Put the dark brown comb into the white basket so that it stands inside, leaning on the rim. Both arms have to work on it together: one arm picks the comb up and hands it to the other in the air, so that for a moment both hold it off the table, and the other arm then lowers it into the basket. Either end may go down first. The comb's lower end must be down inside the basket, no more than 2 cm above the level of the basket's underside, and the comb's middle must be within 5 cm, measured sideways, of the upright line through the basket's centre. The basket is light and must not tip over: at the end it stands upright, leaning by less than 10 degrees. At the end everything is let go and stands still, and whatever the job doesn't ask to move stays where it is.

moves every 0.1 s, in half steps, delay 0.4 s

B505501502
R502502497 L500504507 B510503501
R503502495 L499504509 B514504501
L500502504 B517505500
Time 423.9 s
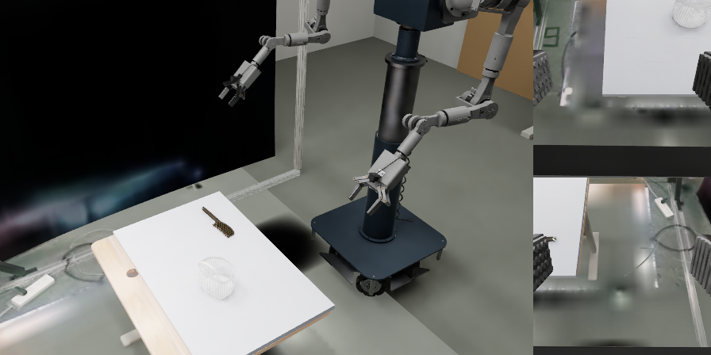C534 R453739752437566460445499584081e566688828 L572743567438569461446499584083e686688637 E500548

L500504504 B518506500
L500504504 B518506500
L500502504 B518506500
B517506500
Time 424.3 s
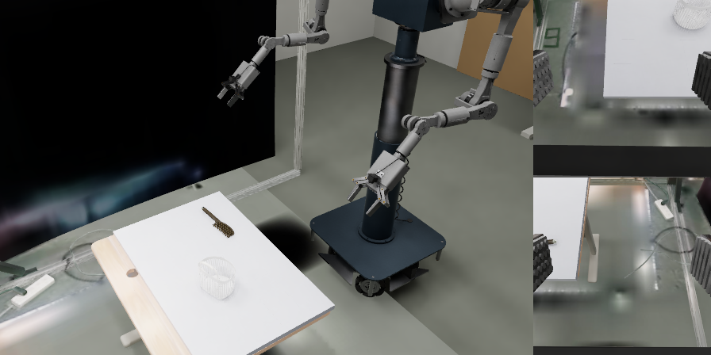C534 R451739751437566459445499584081e564688826 L571743566438569461446499584082e685688636 E500548

B517505500
B517505500
B517505500
B518506500
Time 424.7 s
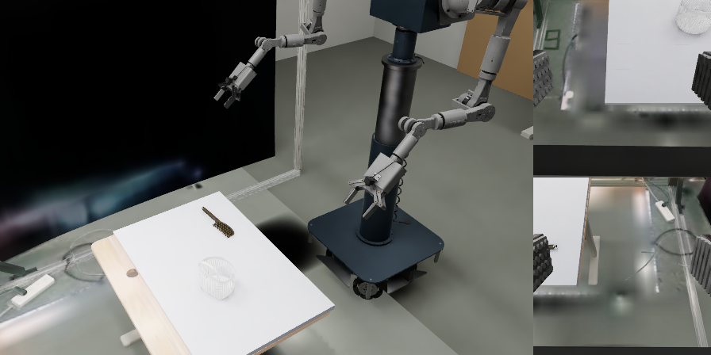C534 R448739747437566460445499584081e561688823 L567743562438569461446499584082e682688632 E500548

B518506500
B518506500
B518506500
B517506500
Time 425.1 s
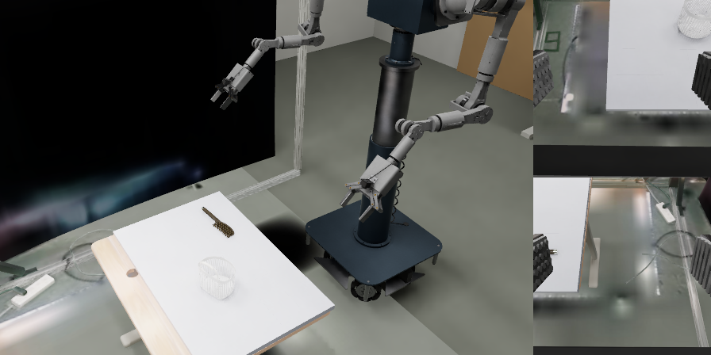C534 R445739744437566460445499584081e558688819 L564743559438569461446499584082e678688628 E500548

B517506500
B517506500
B517505500
B518505501
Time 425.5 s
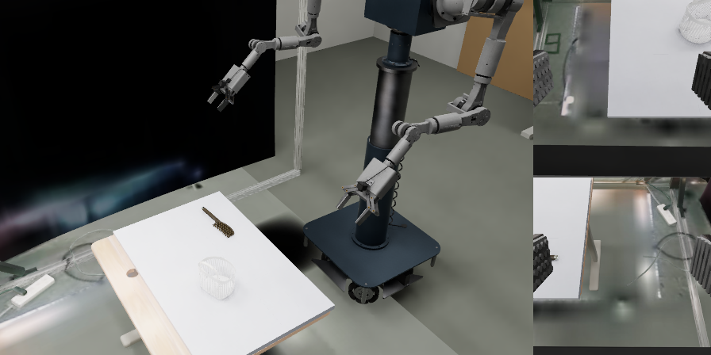C534 R441739740437566460445499584081e554688815 L561743555438569461446499584082e675688625 E500548

B518505500
B518506500
B517506500
B517506500
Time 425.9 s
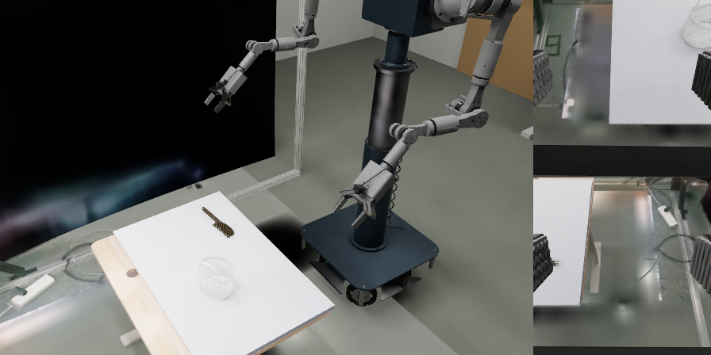C534 R438739736437566460445499584081e551688811 L557743551438569461446499584082e671688621 E500548

B517506500
B517506500
B518506500
B518506500
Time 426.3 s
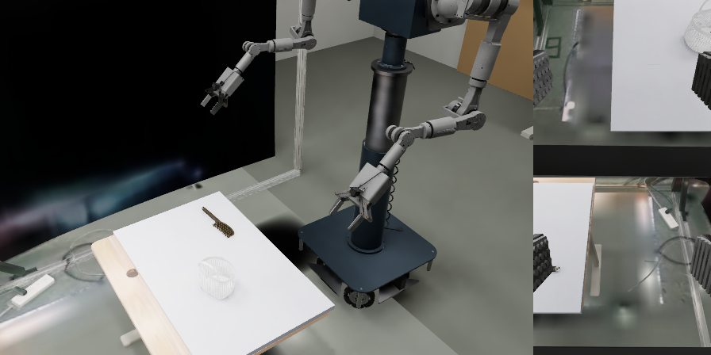C534 R435739732437566459445499584081e547688808 L554743547438569461446499584082e668688617 E500548

B518505500
B518505500
B517505500
B517506500
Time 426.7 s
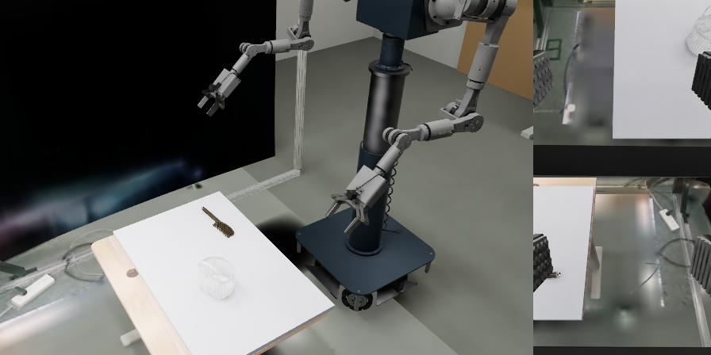C534 R432739729437566460445499584081e544688804 L551743544438569461446499584082e665688614 E500548

B517506500
B517506500
B518506500
B518506500
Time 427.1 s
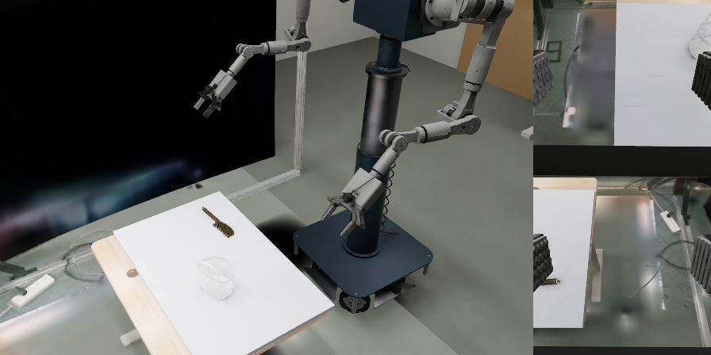C534 R428739725437566460445499584081e541688801 L547743541438569461446499584082e662688610 E500548

B518506500
B517506500
B517505500
B517505500
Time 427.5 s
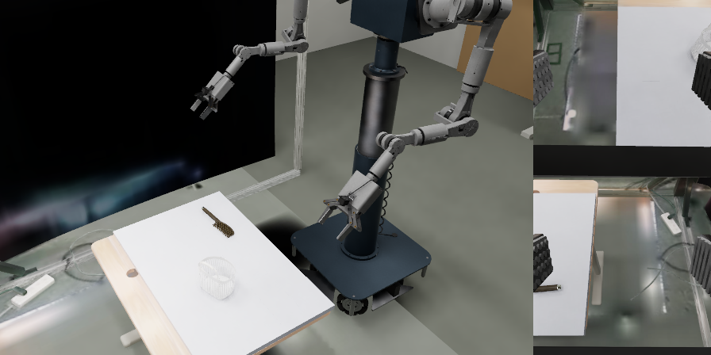C534 R425739722437566460445499584081e538688797 L544743537438569461446499584082e659688607 E500548

B517505500
B518506500
B518506500
B518506500
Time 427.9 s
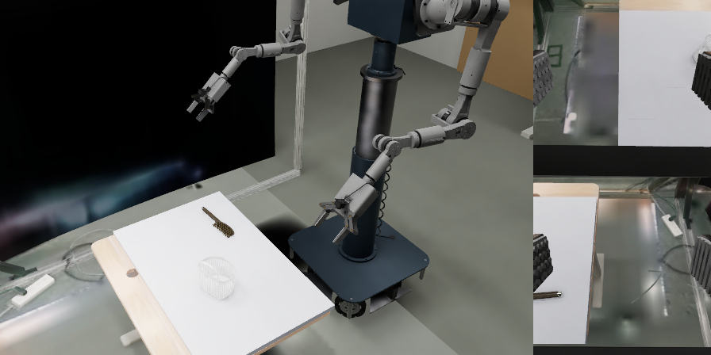C534 R422739718437566460445499584081e535688794 L541743533438569461446499584082e655688603 E500548

B517506500
B517506500
B517506500
B517506500
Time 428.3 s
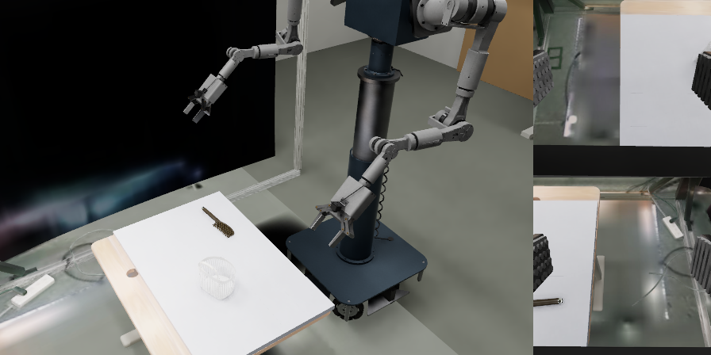C534 R418739714437566459445499584081e531688790 L538743530438569461446499584082e652688599 E500548

B518505500
B518505500
B518505500
B518506500
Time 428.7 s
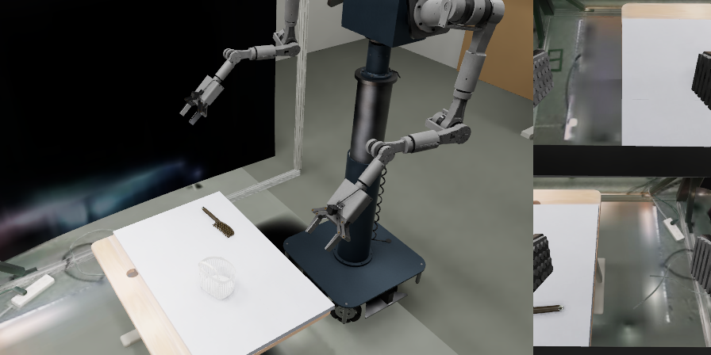C534 R415739711437566459445499584081e528688786 L534743526438569461446499584082e649688596 E500548

B517506500
B517506500
B517506500
B517506500
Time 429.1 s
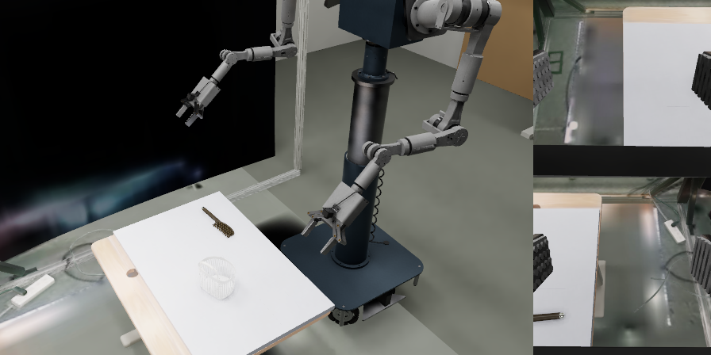C534 R412739707437566459445499584081e525688783 L531743522438569461446499584082e645688592 E500548

B518506500
B518506500
B518505500
B517505500
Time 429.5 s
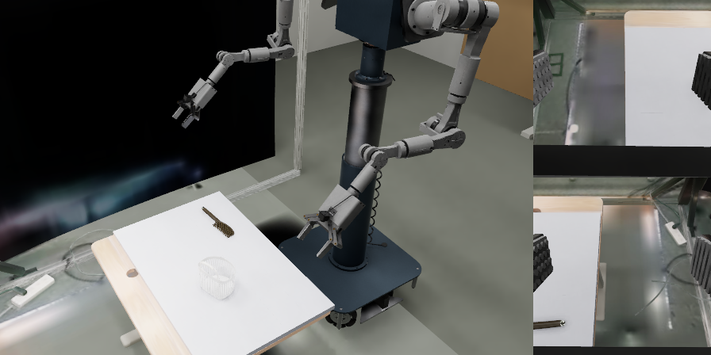C534 R409739704437566459445499584081e521688779 L528743519438569461446499584082e642688589 E500548

B517505500
B517506500
B517506500
B518506500
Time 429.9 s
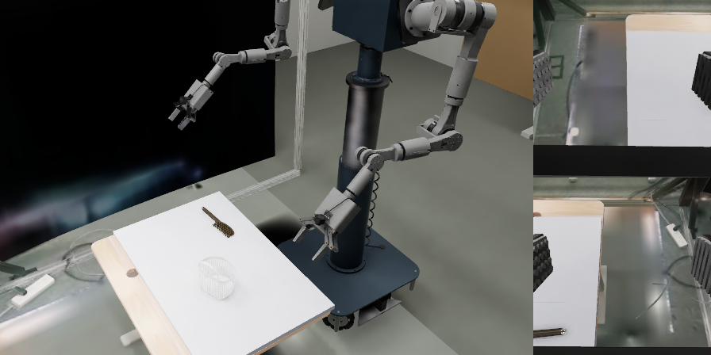C534 R405739700437566460445499584081e518688775 L524743515438569461446499584082e639688585 E500548

B518506500
B518506500
B517506500
B517506500
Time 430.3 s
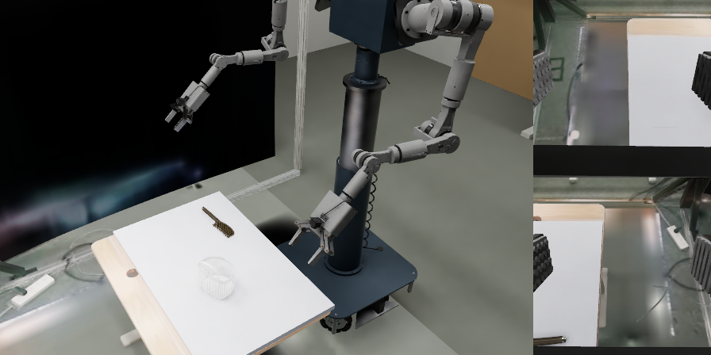C534 R402739696437566460445499584081e515688772 L521743512438569461446499584082e636688581 E500548

B517505500
B517505500
B518505500
B518506500
